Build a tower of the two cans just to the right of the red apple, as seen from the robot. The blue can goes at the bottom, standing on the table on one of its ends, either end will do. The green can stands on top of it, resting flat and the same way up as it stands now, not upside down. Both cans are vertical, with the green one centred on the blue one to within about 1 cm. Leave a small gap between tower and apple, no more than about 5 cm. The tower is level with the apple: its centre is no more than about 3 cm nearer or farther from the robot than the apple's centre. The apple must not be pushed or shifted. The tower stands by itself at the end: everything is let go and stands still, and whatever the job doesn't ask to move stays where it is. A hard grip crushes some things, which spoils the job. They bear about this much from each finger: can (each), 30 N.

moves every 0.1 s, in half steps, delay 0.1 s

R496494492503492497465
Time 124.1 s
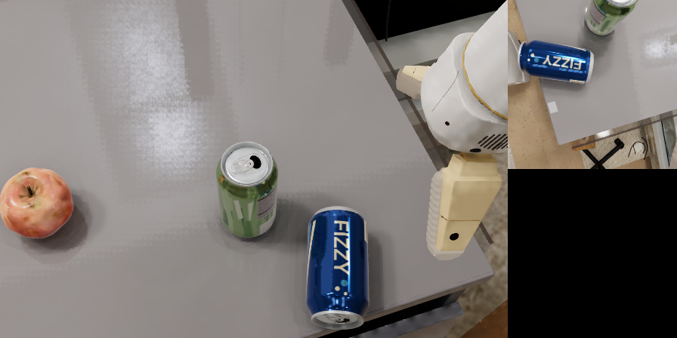C559 R538630329479597513509515402157e573586231

R492490485506484496465
R488490477509472490479
R490492474513462487500
R483496467516452484500
R481500462517444480500
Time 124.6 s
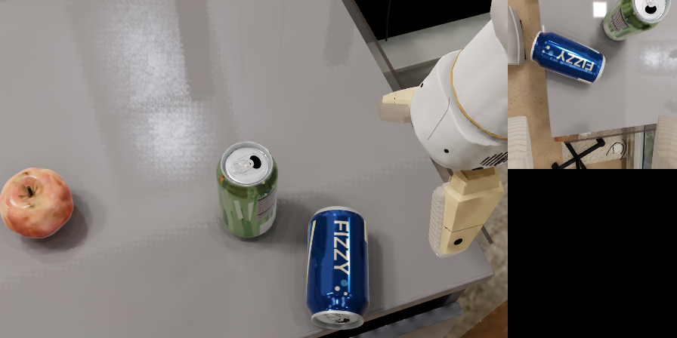C559 R536629324484597516534521408124e574585225

R482508458517442480500
R483514456517444480500
R483524455514446477500
R481530456514444475500
R481536460512444475500
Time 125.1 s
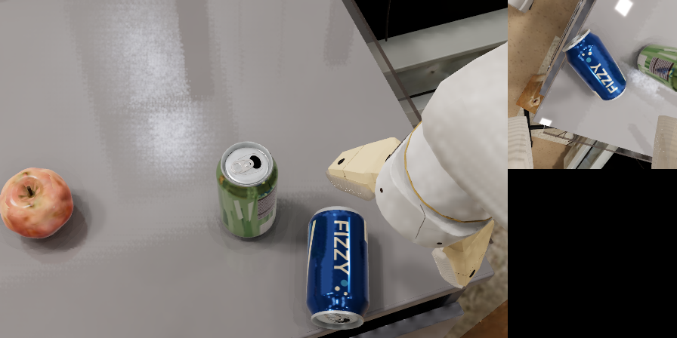C559 R532633314492597523579520442124e574584213

R483538461511444474500
R487538470509452478500
R488534477508458482500
R492528485505468485500
R492524487504476487500
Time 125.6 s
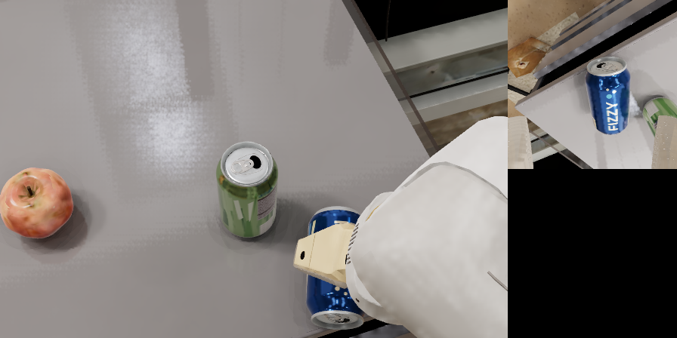C559 R529643307500596529598505484124e574584204

R494520494502484492500
R495516496501490496500
R498508499
hold
hold
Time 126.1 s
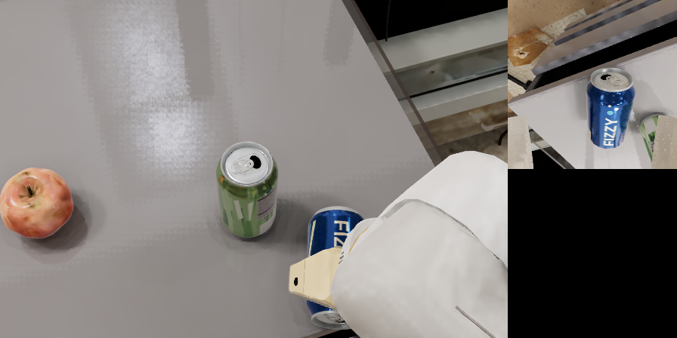C559 R528648306502595530600500494124e574584203

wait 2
R492510506496498499500
R487522515492498499500
R479546527481498500500
R474562536474498502500
R479564533481498500500
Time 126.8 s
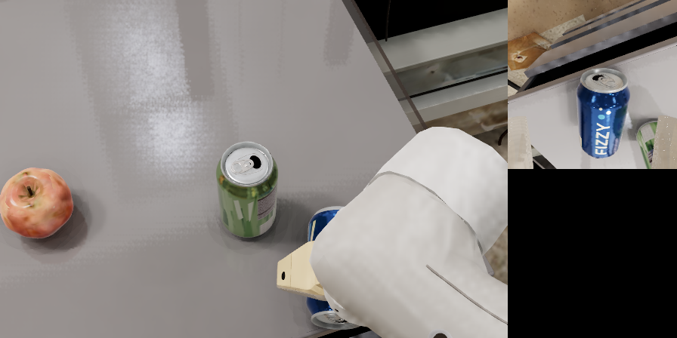C559 R525653309501597523600500496124e573584211

R488558525492500499500
R495542515
R498532508
R499520504
R499516502
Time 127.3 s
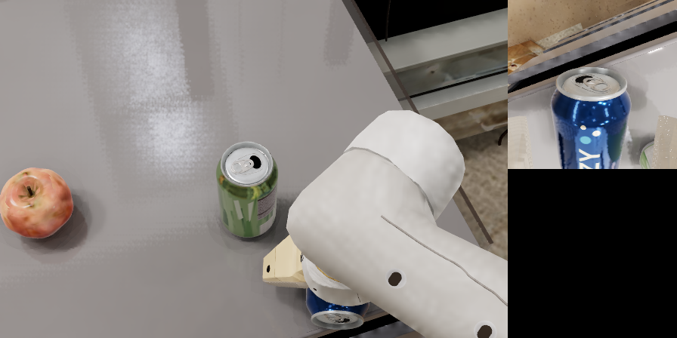C559 R522663314501598518600500496124e572584222

R499508502
R500504500
hold
hold
R500504500500502500460
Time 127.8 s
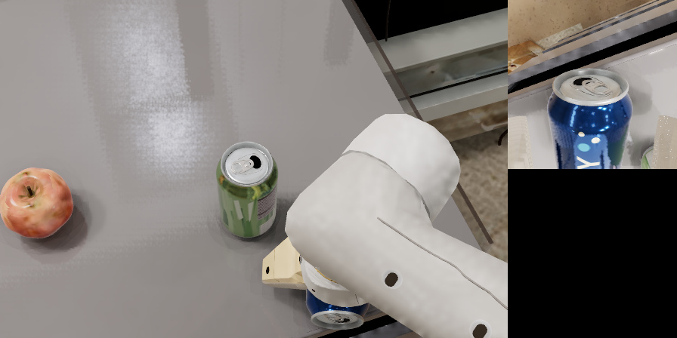C559 R522665314501598518600500496124e572585223

R502504501500502500460
R502504501500500500461
R502502501500500500480
R502502501500500500492
R500502500500500500495
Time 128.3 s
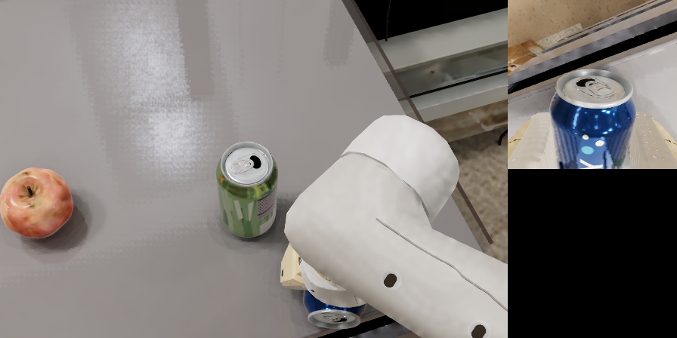C559 R522665314501598518600500496075e572585223

R500500500500500500495
R500484500500500500495
R500468500500500500505
R497440503498502506500
R495420503497506510500
R485400508489514520500
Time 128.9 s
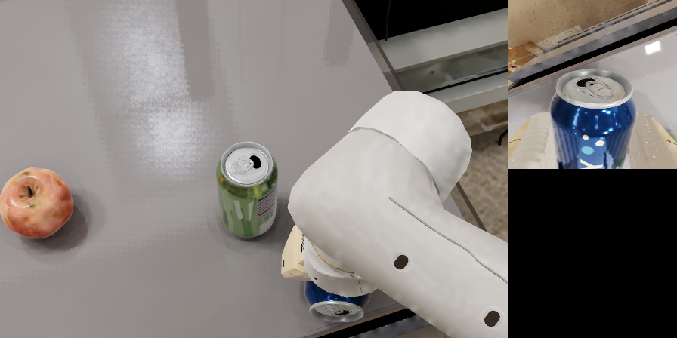C559 R522657314499599516600502495075e572585224

R476388509482520530500
R469400517475526538500
R465414518472528541500
R459426522466528539500
R457432524462528538500
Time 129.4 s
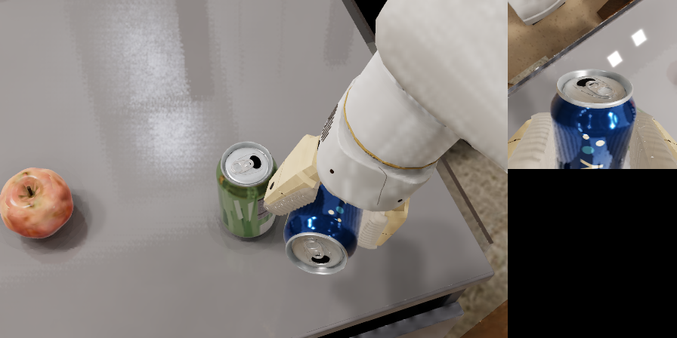C559 R514631316471596499592528471075e571586233

R451444528460526538500
R448450529459526535500
R443458532455524534500
R440464531453520533500
R439476533450518530500
